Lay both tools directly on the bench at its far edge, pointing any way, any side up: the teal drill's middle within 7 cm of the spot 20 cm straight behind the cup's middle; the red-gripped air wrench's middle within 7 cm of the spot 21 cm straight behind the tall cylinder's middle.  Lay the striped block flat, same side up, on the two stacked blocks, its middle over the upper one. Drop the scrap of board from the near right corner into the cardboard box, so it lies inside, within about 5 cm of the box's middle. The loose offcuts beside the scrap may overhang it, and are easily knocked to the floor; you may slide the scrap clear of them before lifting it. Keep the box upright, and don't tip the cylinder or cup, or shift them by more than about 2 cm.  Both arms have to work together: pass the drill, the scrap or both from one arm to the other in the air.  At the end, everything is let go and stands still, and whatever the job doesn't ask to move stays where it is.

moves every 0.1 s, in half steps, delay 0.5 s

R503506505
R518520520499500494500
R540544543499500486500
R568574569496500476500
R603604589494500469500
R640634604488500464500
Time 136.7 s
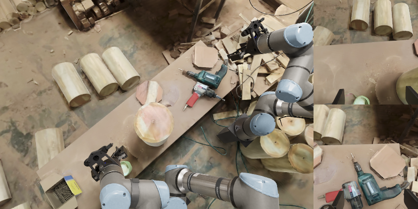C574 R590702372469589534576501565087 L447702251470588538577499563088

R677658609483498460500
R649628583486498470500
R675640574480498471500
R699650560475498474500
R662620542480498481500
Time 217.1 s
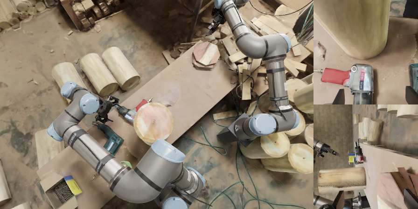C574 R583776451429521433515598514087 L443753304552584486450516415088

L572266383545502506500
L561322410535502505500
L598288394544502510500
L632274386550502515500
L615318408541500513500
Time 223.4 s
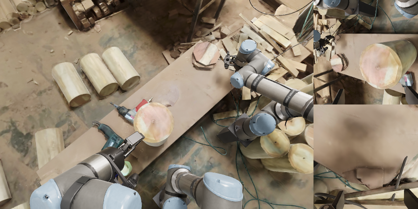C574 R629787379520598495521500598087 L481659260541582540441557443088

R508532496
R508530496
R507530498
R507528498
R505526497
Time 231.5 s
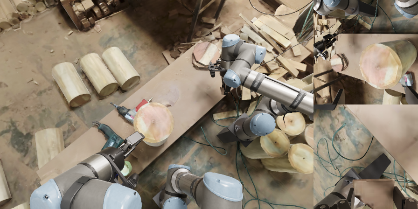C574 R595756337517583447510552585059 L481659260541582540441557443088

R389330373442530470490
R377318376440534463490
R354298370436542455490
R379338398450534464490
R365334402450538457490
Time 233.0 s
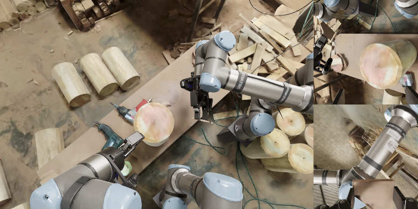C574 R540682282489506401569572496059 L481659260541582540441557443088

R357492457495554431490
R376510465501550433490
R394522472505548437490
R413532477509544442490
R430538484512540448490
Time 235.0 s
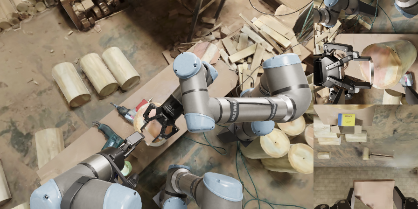C574 R488675267434539436570500429059 L481659260541582540441557443088

R498504499
R498504499
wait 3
L505508504500500500485
L508518509500500500485
L513526513500500500470
L516532515500500500470
L517534517500500500463
L517534517500500500471
L513526513500500500478
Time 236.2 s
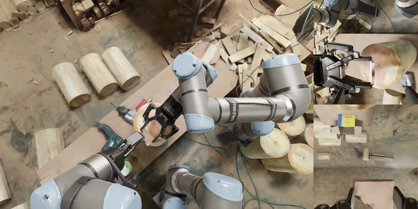C574 R488675267434539436570500429059 L481659260541582540442557443088

L514526511500500500480
L512524510500500500488
L512522510500500500495
L512522510500500500492
L511520512500500500495
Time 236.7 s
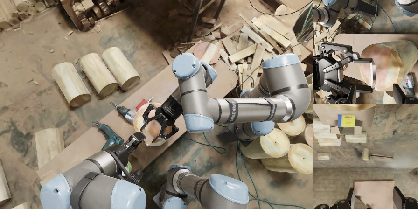C574 R488676267435540436570500429059 L483664262541582540442557443054

L511520512
L510518510
L509516508
L509516508
L508514506
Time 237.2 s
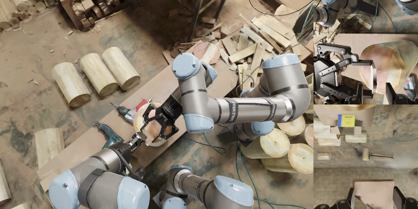C574 R488676267435540436570500429059 L484667263541582540442557442038

L508514506
L508512506
L506510505
L506508505
L505508504500500500494
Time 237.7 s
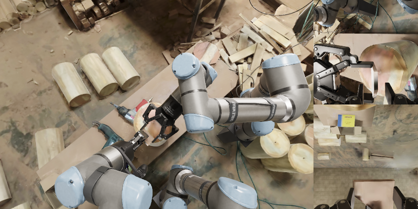C574 R488676267435540436570500429059 L486670265541582540442557442035

L505508504500500500494
L505508504500500500494
L505506504
L505506504
L505506504
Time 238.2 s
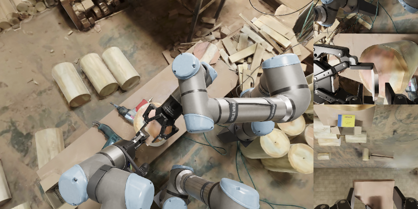C574 R488676267435540436570500429059 L487672266541582540442557442035

L505506504
L505508504
L505508504
L505508504
L505506504
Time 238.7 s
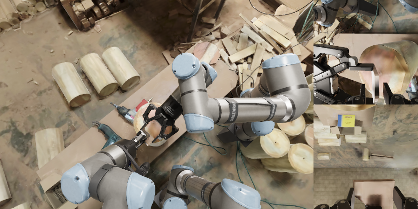C574 R488676267435540436570500429059 L487673266541582540442557442030

L503504503
hold
L502502501500500500471
L502500501500500500471
L502500501500500500470
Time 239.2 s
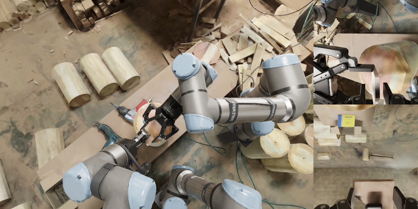C574 R488676267435540436570500429059 L488674267541582540442557442030

hold
L500500500500500500480
L502500501500500500494
L502500501500500500494
L502500501500500500494
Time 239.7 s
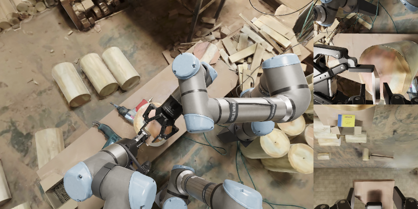C574 R488676267435540436570500429059 L488674267541582540442557442025

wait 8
R498500499500500500528
R498500499500500500528
R498500499500500500528
R498500499499500502528
R498502499500500500522
R500502500500500500505
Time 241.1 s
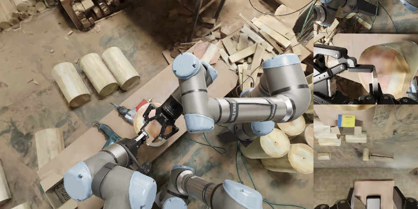C574 R488676267434540436570500429059 L488674267541582540442557442006

hold
hold
hold
hold
hold
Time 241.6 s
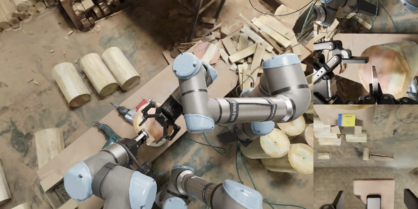C574 R488675267434539436570500429087 L488674267541582540442557442006

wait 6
L483506499
L436522496499500504494
L365550491498502509494
L283588477494502513494
L307578476494502513494
L251612456492504516494
L309588462493502512494
L249628434490504515494
L305604444493502512494
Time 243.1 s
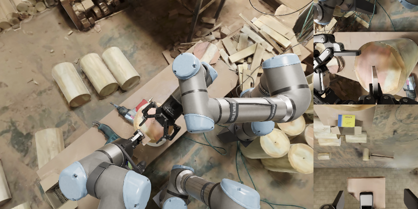C574 R488676267434540436570500429087 L481676267539583540441556442006

L247650409490504515494
L304620424491504511494
L251668384489504514494
L312632405490504510494
L269680362487504513494
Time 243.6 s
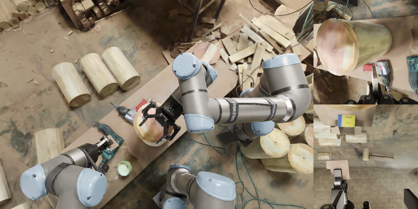C574 R488676267434540436570500429087 L448691261534587536436549441006

L327642389490504510494
L296686348485504511494
L349646379488504508494
L330684342487504510494
L376642377489504507494
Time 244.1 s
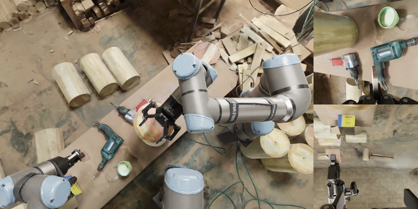C574 R488676267434540436570500429087 L415711248528591531431542440006

L364670350488504508494
L372680338486504507494
L400646369489504504494
L415638373489502504494
L439608401493502502494
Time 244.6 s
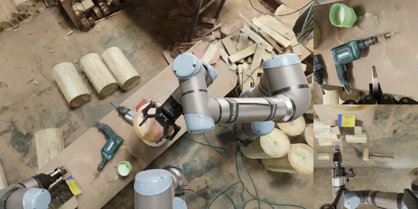C574 R488676267434540436570500429087 L387736229523594524428534439006

L459576430
L474550456
L488528474
L493516486
L498508493
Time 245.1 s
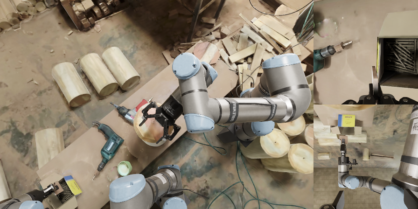C574 R488676267434539436570500429087 L370758208521596518426528439006

L498506496
L500504497
L500504497
L500504497
L500502497
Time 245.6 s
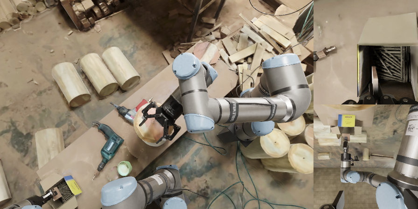C574 R488676267434539436570500429087 L366766202520597517425526439006

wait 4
L498512496
L495524493
L494526492
L494534492
L492538491500502500494
L492534494
L495536496
L497538497
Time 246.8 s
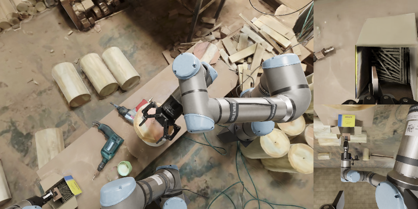C574 R488676267434539436570500429087 L366767201520596517425526439006

L498530499
L498530499
L500530500
L500528500
L500528500
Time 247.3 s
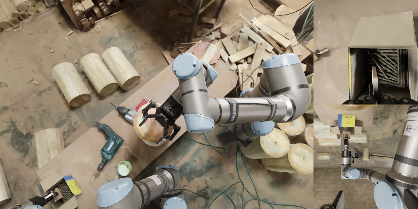C574 R488676267434539436570500429087 L364772200520596517425526440006

L500528500
L500526500
L500524500
L500522500
L502520501
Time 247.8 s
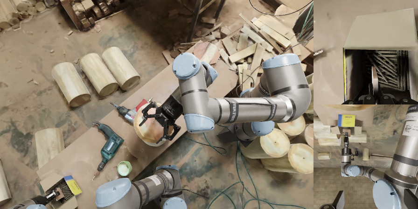C574 R488676267434539436570500429087 L364777200520596517425526440006

L502518501
L502516501
L500514500
L500514500
L500512500
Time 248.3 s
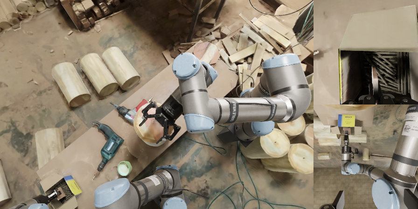C574 R488676267434539436570500429087 L364781200520596517425526440006

L500510500
L500510500
L500510500
L502510501
L502510501
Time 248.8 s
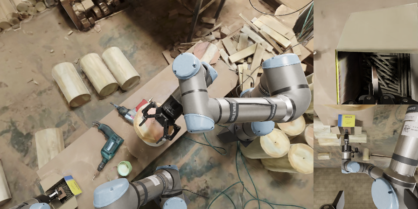C574 R488676267434539436570500429087 L364783200520596517425526440006

L502510501
L500508500
L500508500
L500508500
L500510500
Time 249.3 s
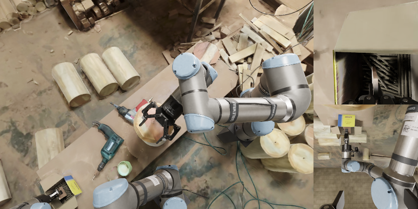C574 R488676267434539436570500429087 L364784199520596517425526440006

L500508500
L502506501
L502504501
L502504501500500500514
L500502500500500500511
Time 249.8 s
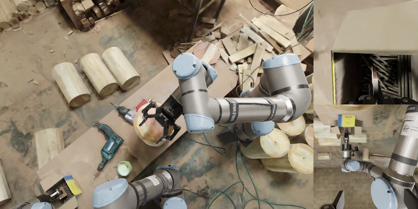C574 R488676267434539436570500429087 L364785199520596517425526440006

L500502500500500500511
L500502500500500500511
L500500500500500500508
hold
hold
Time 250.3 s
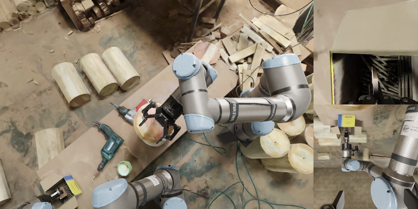C574 R488676267434539436570500429087 L364786199520596517425526440006

hold
hold
hold
hold
hold
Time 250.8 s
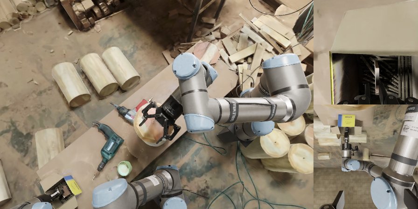C574 R488676267434539436570500429087 L364786199521596517425526440017

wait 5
L500464500
L500428500
L500392500
L499368502
L499356502499500502531
L500350500499500502531
L500346500499500502540
L502346501500500500540
L500382503500500500540
L500418503500500500540
L500452503500500500535
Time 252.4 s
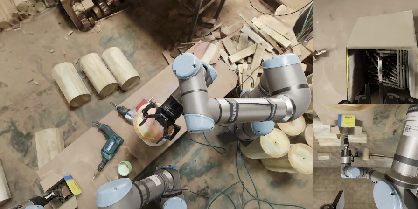C574 R488676267434539436570500429087 L364772199521596517425527440017

L500474503500500500530
L500486503500500500526
L500492503500500500514
L500494503
L499496502
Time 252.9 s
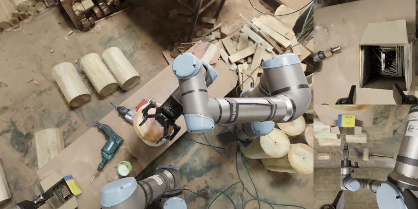C574 R488676267434539436570500429087 L364753199521596516425526440059

L499496502
hold
hold
hold
hold
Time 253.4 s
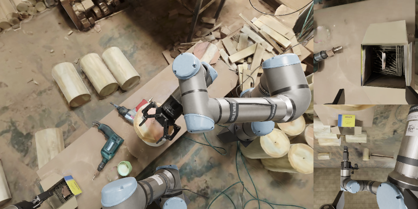C574 R488676267434539436570500429087 L364751199521596516425527439088

hold
L503512500497500503484
L506524499495500506484
L508536499492500509484
L508532499494500508490
L511536499492500509475
L511538499492500509483
